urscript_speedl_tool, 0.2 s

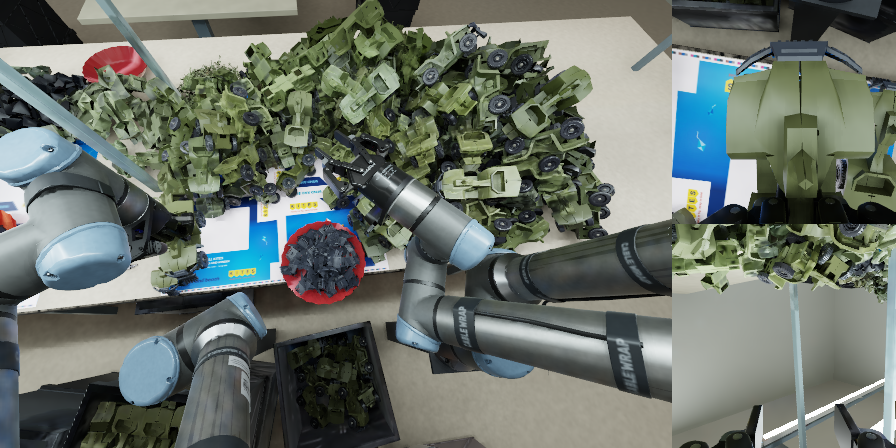R -5 371 312, -74 2 67, -67 0 -74, 52. L -353 549 181, 0 100 0, -96 0 -28, 17. Camera 759, 2 93 37, 100 -2 0

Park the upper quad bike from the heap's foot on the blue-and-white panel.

speedl(in_tool([-0.011, -0.031, 0.002, 0.06, -0.01, 0.01]), a=5) # right
rq_move(102) # right
speedl(in_tool([-0.011, 0.000, 0.221, 0.00, 0.00, 0.08]), a=5) # left
rq_move(255) # left
